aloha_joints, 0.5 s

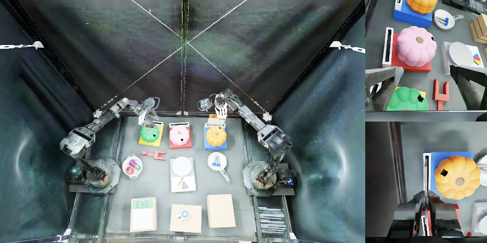R joints -53 11 -9 1 86 -52, 330 -213 210, 2 1 -100, -100 0 -2, 3. L joints 63 3 16 -57 69 73, 269 146 212, -22 -76 -61, -94 -1 35, 65. Camera -227 4 1244, 44 0 -90, 1 -100 1
[1.101, 0.048, 0.280, -0.988, 1.204, 1.278, 1.00, -0.926, 0.195, -0.159, 0.013, 1.505, -0.907, 0.05]

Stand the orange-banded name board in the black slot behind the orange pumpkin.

[1.101, 0.048, 0.280, -0.988, 1.204, 1.278, 1.00, -0.925, 0.199, -0.097, 0.013, 1.450, -0.906, 0.00]
